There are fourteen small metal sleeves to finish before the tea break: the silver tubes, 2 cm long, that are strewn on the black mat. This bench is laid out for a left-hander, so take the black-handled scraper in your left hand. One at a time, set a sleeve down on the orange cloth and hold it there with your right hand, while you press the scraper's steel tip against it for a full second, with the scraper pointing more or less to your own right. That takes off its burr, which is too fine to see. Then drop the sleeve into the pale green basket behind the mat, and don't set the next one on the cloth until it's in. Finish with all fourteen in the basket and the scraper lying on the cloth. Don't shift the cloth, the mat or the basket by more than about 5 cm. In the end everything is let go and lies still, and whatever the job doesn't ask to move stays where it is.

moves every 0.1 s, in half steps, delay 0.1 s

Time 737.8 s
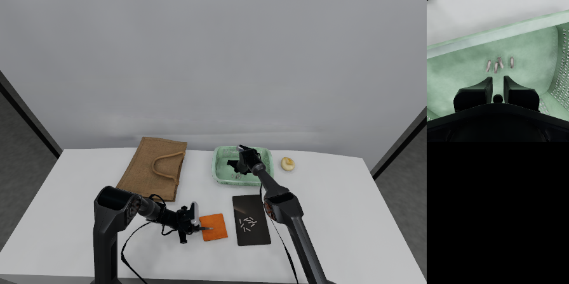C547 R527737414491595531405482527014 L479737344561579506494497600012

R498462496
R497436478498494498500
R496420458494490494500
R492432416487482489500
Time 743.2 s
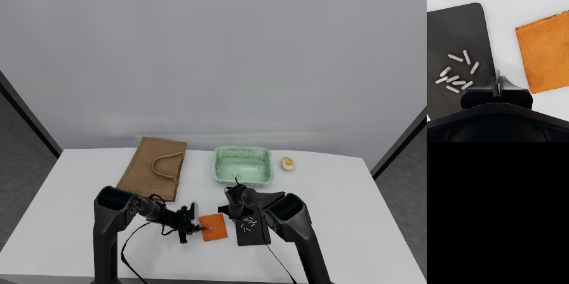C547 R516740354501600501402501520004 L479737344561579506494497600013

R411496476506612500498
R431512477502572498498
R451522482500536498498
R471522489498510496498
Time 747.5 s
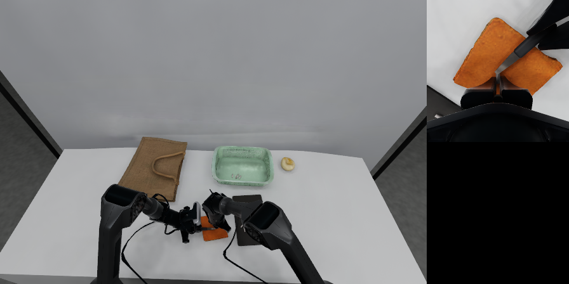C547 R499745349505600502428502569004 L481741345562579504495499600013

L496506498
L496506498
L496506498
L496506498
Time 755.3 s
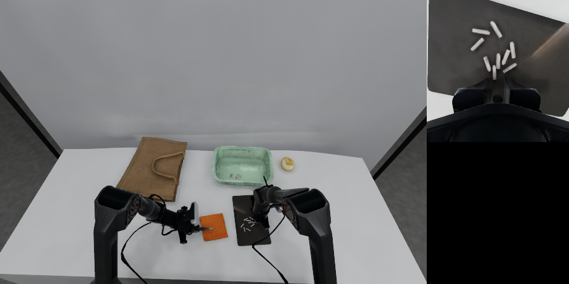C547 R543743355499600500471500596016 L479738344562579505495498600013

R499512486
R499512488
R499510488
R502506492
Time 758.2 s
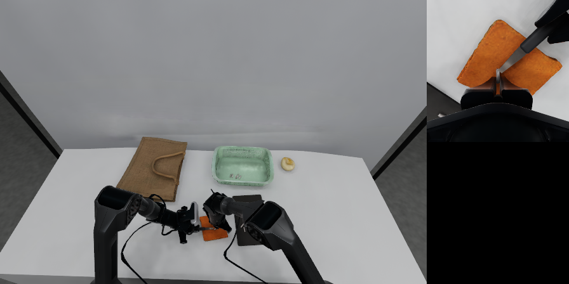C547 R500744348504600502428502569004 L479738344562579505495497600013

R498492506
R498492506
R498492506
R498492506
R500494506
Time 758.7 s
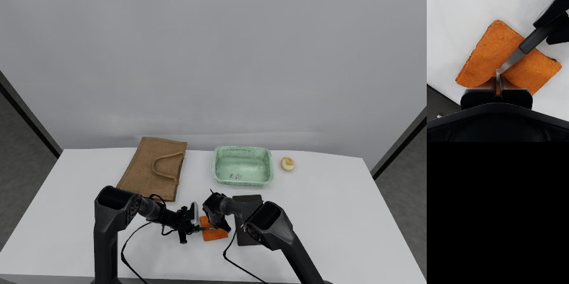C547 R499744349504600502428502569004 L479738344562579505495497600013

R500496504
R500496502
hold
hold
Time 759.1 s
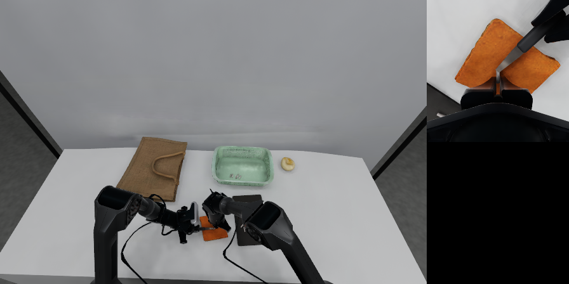C547 R499743349505600502428502569004 L479738344562579505495497600013

R500502500 L502502502
R500504500 L504504504
R500506500 L508510506
R500508500 L510518504498502502490
R498508500 L508522500
R498506500 L508522498
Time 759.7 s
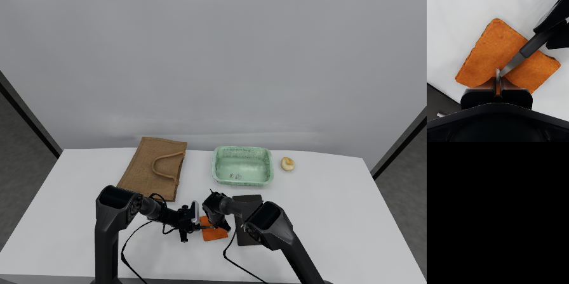C547 R499744349505600502428502569004 L480738345562578506495497600013

R498504502 L504516496
R498504502 L502512496
R498504502 L502508496
L502508496
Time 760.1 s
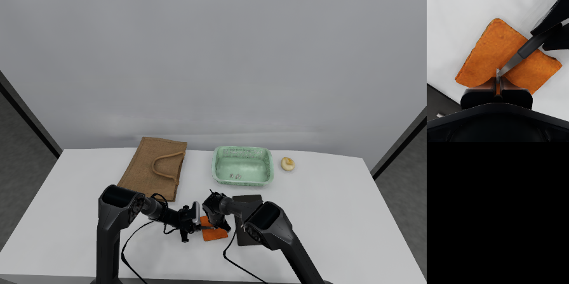C547 R499744349505600502428502570004 L481740345562579505495497600013

L502508496
L502508496
L502508496
L500506498
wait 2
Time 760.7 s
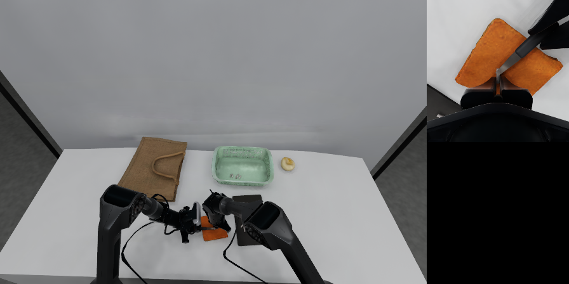C547 R499744349505600502428502570004 L481741345561579505495498600013

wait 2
L500504498498500500490
L500508496
L500510498
L502508498498502500490
L502506500
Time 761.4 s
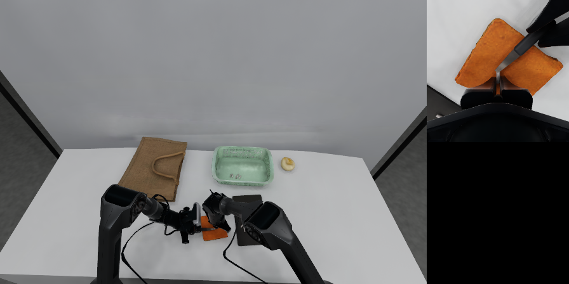C547 R499744349505600502428502569004 L481742345561579504495498600013

L500504498
L500504498
L500504498
L500504498
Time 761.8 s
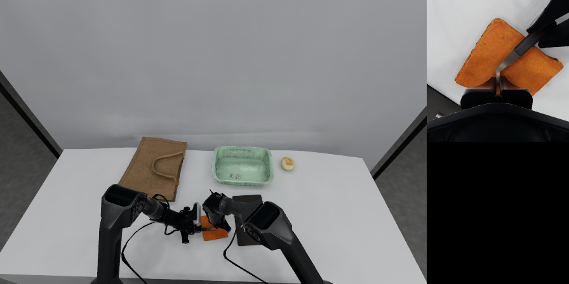C547 R500745349505600502428502569004 L481742345561579504496498600013

L500504498
L500504498
L498504498
L498502498
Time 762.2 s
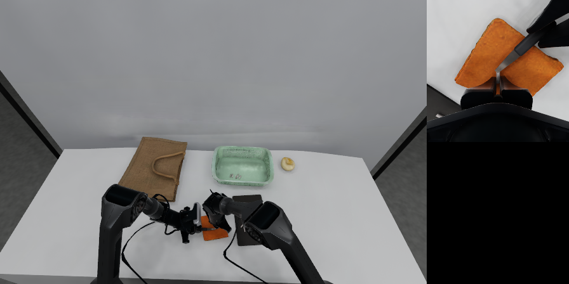C547 R500745349505600502428502569004 L481742345561579504496499600013

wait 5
R498492500 L496486500502498500490
R498486500 L492470500506498500490
R506474508 L486470497504496500490
R515462515 L484472495
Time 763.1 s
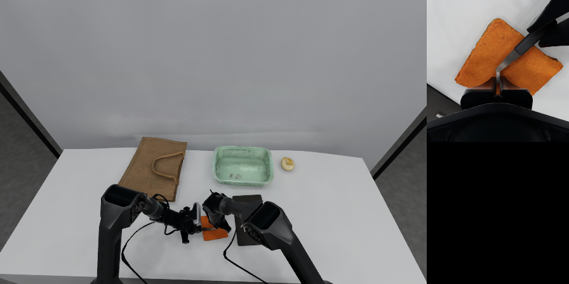C547 R499744349505600502428502569004 L481741344561579504495499600013

R532446553504498502498 L490480496
R550436588508494502498 L494486498
R562424627514488503498 L496488498
R565420647520482505498 L498488500
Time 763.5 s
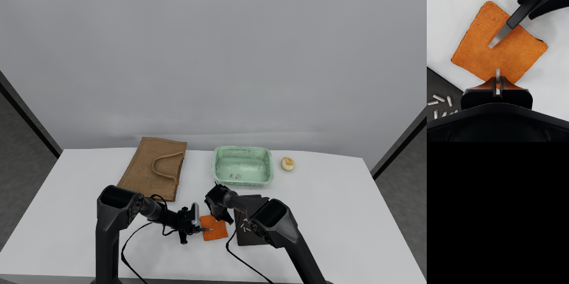C547 R502737358502600505427498568004 L479740344560580504495498600013

R565422655524476505498 L498486502
R565426657528474505498 L500486502
R569444659528472503498 L500488502
R571466659526474501498 L500492500
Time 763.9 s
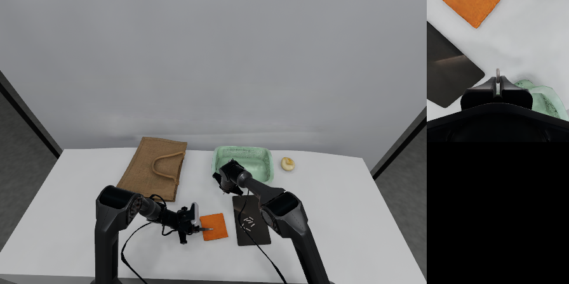C547 R511723384495598521420483557004 L479739344561579505495498600013

R569502645520478501498 L500496500
R564530629518480499498
R550560592512486499498
R537580564508488498498
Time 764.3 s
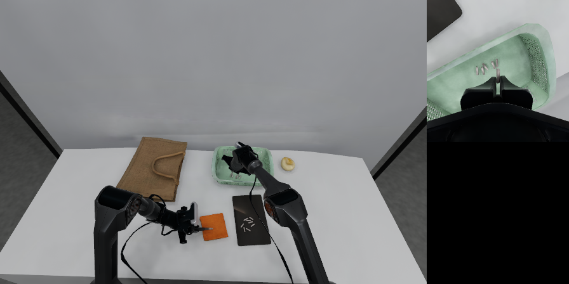C547 R520723409490594533414475545004 L479738344561579505494498600013

R522572537504494500498
R513554523
R509524516
R509504516
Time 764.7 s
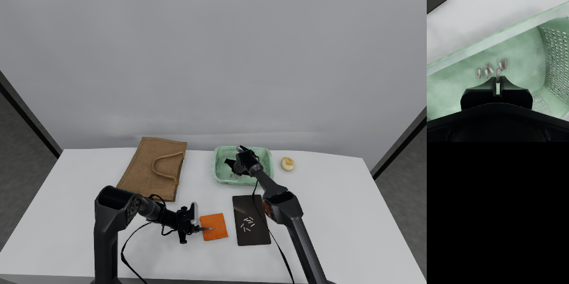C547 R523736413489594533412475541004 L479738344561579505494498600013

R509494514
R511494514
R511496512
R510498510
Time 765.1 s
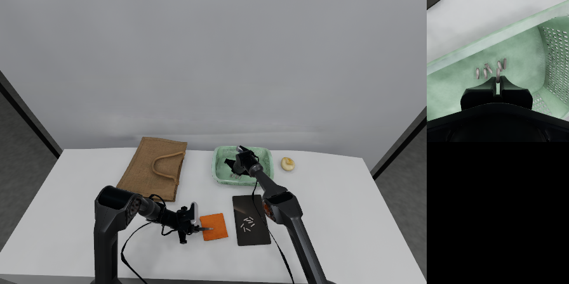C547 R523736414489594534412475541004 L479738344561579505494498600013

R510500508
R506502504
R504502502
hold
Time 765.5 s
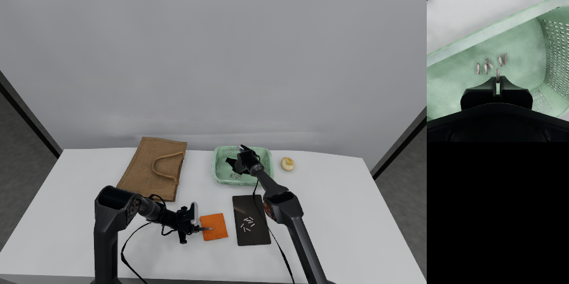C547 R524735415489593535412474541004 L479738344561579505494498600013

hold
hold
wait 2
R500498500500500500514
R500498500500500500513
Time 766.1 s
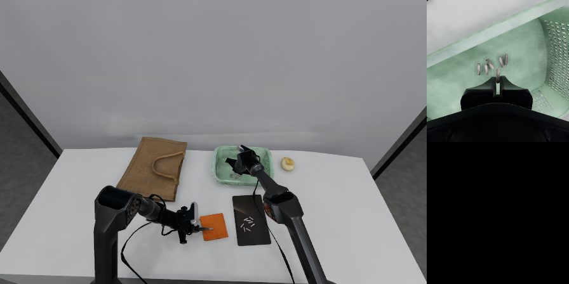C547 R524736415489593535412474541005 L479738344561579505494498600013

R500500500500500500509
hold
hold
hold
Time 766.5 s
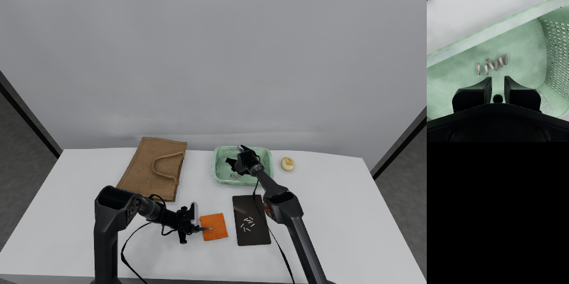C547 R524736415489593535412474541016 L479738344561579505494498600013

hold
R502482496
R502464494
R509438472494504500500
R516414451490510500500
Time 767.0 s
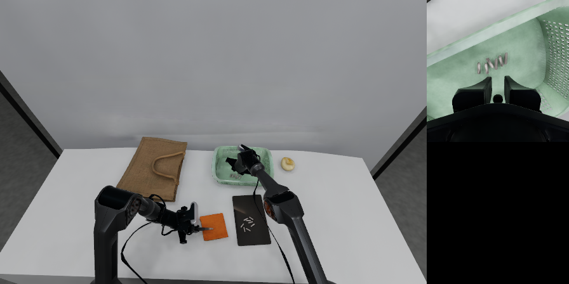C547 R524733414489593535412474541016 L479738344561579505494498600013

R532428408482520501500
R542452378476528503500
R549490352470536501500
R553512345470540501500
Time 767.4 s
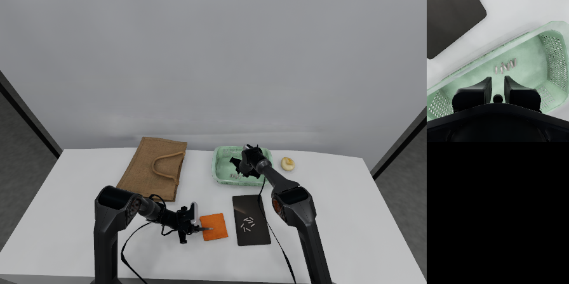C547 R529722399492596526417479551016 L479738344561579505494498600013

R555528341470544499500
R555538343470544497500
R551550351474540497500
R550562360476536495500
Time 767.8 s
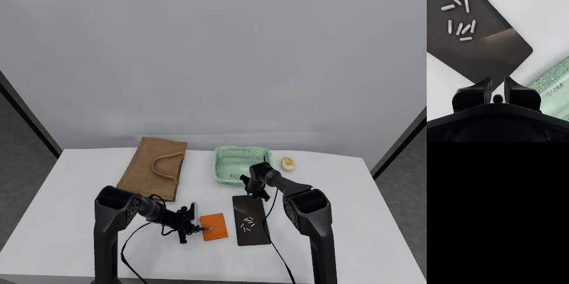C547 R538727372497600509431492572016 L479738344561579505494498600013

R537568396484528495500
R527568429488522497500
R514556465496514498500
R509550482498506498500
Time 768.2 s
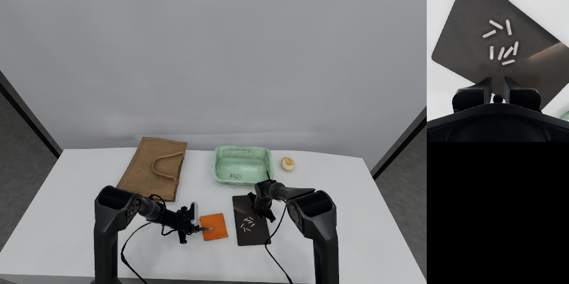C547 R544737357500600500442500581016 L479738344561579505494498600013

R505540488
R503532488
R505526488
R505522486
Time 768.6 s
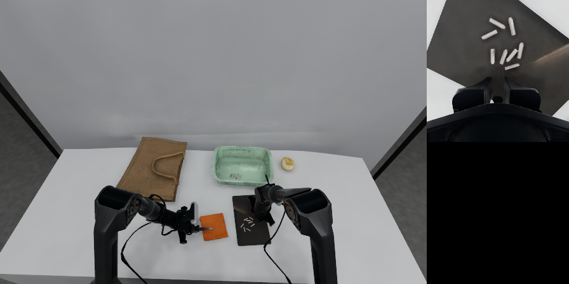C547 R544742356499600501443499582016 L479738344561579505494498600013

R499516482
R493512476
R485510471
R476510467
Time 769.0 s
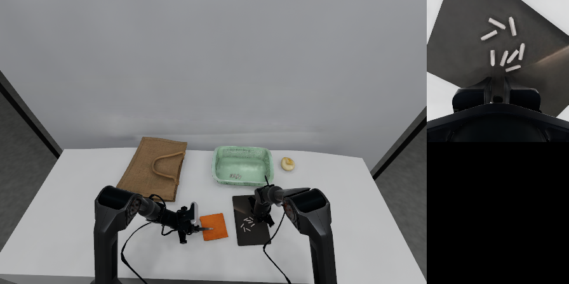C547 R544744356499600501444499583016 L479738344561579505494498600013

R477508469
R483506475
R493504480
R499504484
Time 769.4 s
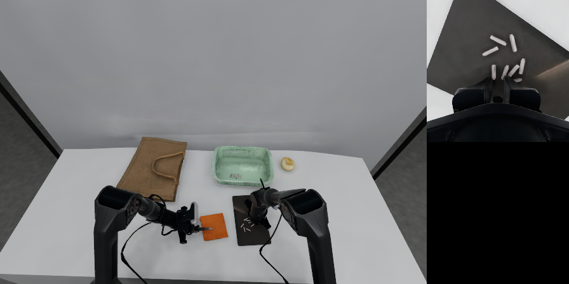C547 R540744353499600500444500583016 L479738344561579505494498600013

R501502486
R501502486
R501502486
R501502486
R500502490
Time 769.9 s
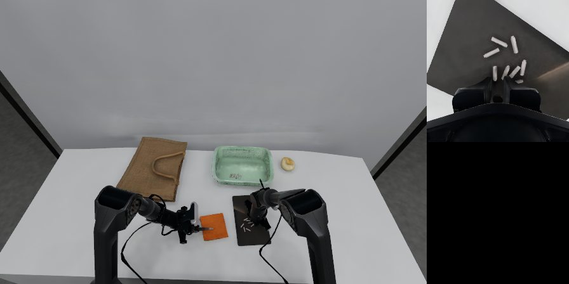C547 R540745352500600500444500583016 L479738344561579505494498600013

R500500494
hold
hold
hold
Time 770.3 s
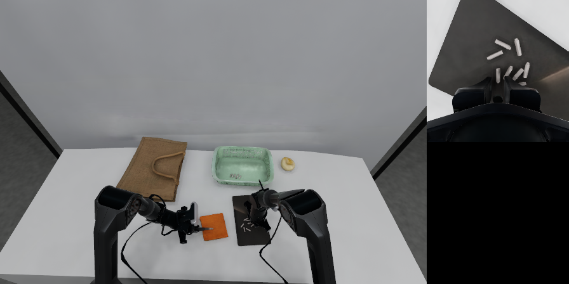C547 R540745351501600499444501583016 L479738344561579505494498600013

hold
hold
R500500500500500500484
R500500500500500500484
hold
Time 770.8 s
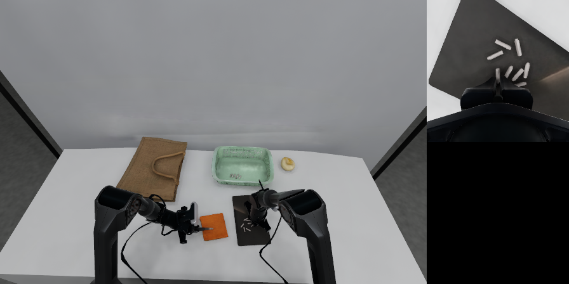C547 R540745351501600499444501583004 L479738344561579505494498600013

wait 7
R498484500
R494468500
R462462500500496500498
R432464495500490498498
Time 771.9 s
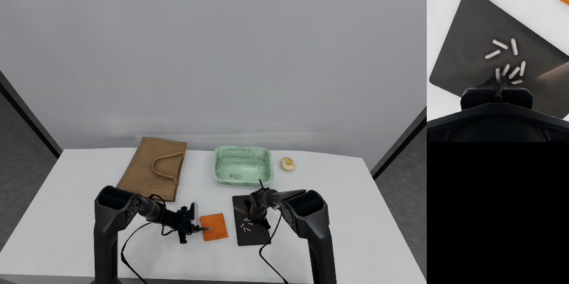C547 R539742352500600500444500583004 L479738344561579505494498600013

R386474497502480496498
R356482499504474494498
R350496497502474494498
R357510491500478492498
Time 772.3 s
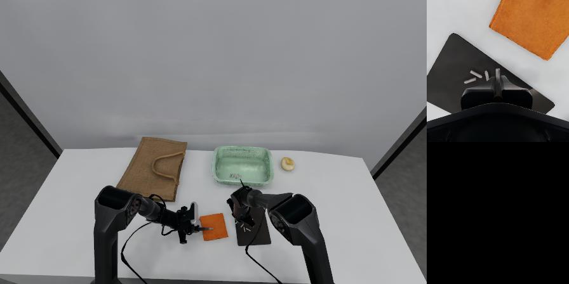C547 R519737352501600503434498575004 L479738344561579505494498600013

R397524487498486494498
R429534485498494494498
R461534488
R478530493
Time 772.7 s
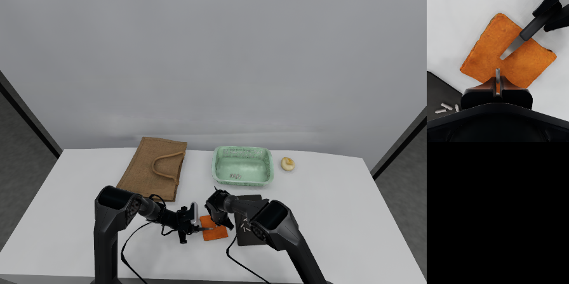C547 R501740350502600504427499569004 L479738344561579505494498600013

R492518496
R498512498
R502506500
R502506500
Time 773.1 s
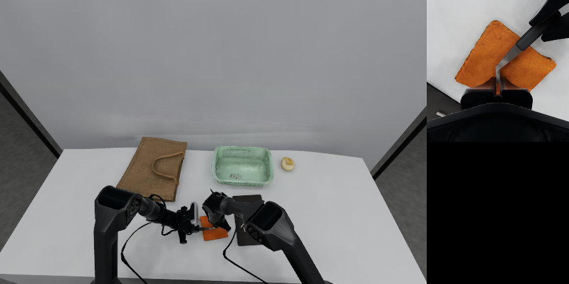C547 R499742349503600504428500569004 L479738344561579505494498600013

R502506500
R502508500
R502506498
R502504498
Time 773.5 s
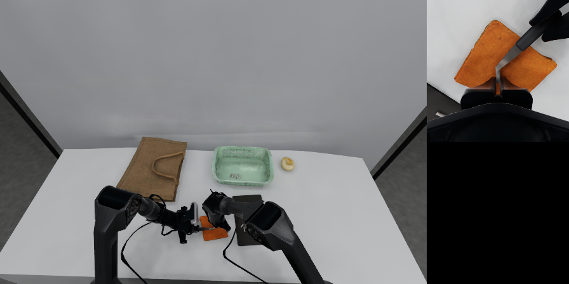C547 R499743349504600503428500569004 L479738344561579505494498600013

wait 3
R500504500 L504502502
R500508500 L508502502
R500508500 L510508504
R498508502 L512514507500502500490
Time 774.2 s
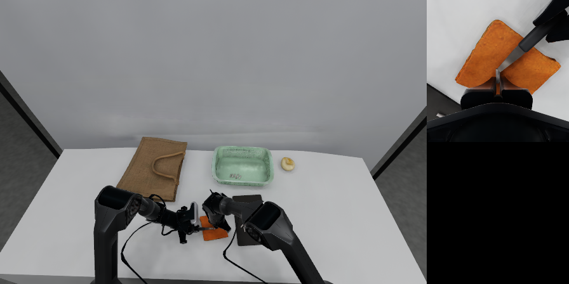C547 R499744349505600502428502569004 L479738344561579506494498600013

R498504502 L512516505
R496502504 L512514505
R496500504 L510510504
R498500504 L508506504
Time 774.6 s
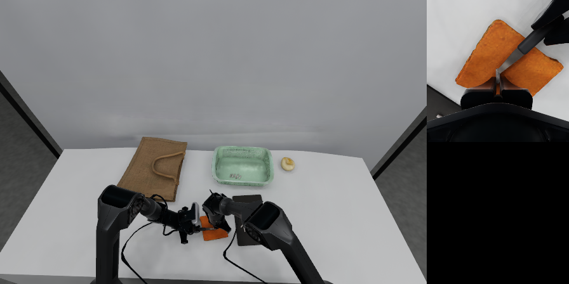C547 R499745349505600502428502569004 L480740344561579505494498600013

R498500502 L508504504
L506502504
L506504504
L506504504
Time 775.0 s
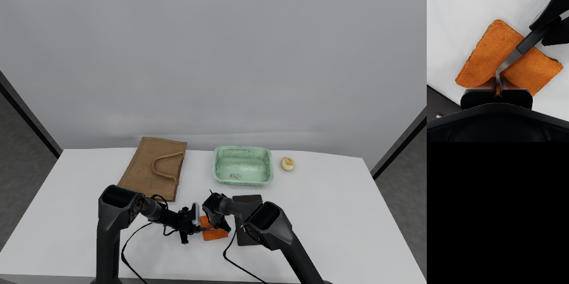C547 R499745349505600502428502569004 L480740344561579505494498600013

L506502504
hold
hold
hold
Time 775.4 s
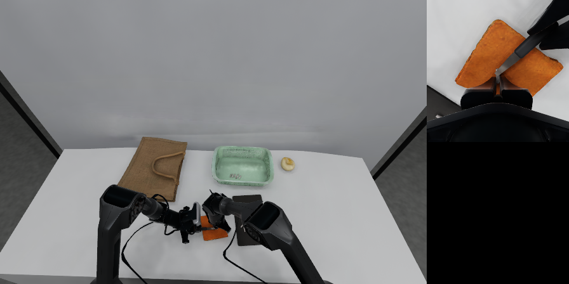C547 R499745349505600502428502569004 L481740345561579505495498600013

hold
L498506496498502502490
L498512494496502502490
L498514494
L498514496
L498508498
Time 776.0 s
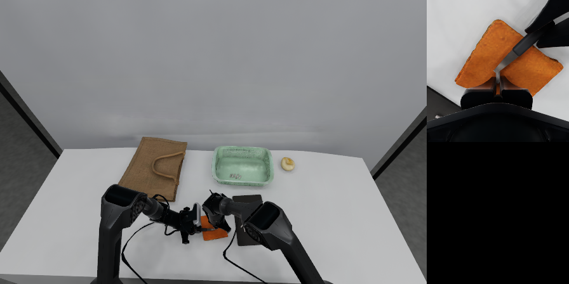C547 R499745349505600503428502569004 L481742344561579504496499600013

L498508498
L498506498
L496506498
L496506498
L496506498
L496506498
L496506498
L498506498
L498506498
L498504498
L498504500
L498504500
L498504500
L498504498
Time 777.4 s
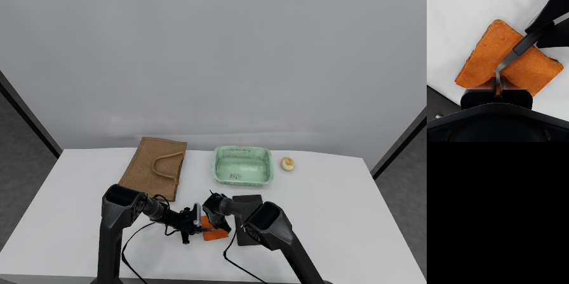C547 R500745349505600503428502569004 L481742344561579503496499600013

L498504498
L498502500
hold
L492496500498498500490
L484492503498494500490
L484482503500494500490
L488474503504496500490
L488470499
L488470495
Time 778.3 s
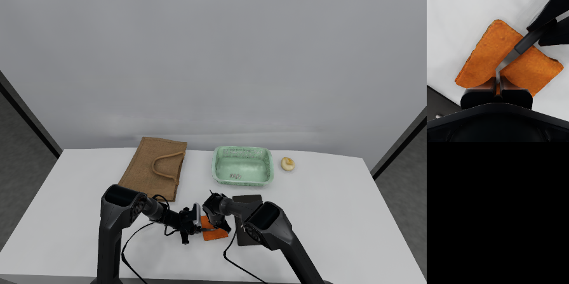C547 R500745349505600503428502569004 L480742344560580504494499600013

L494470496
L500472500502500494490
L502476504502500494490
L502476504504500494490
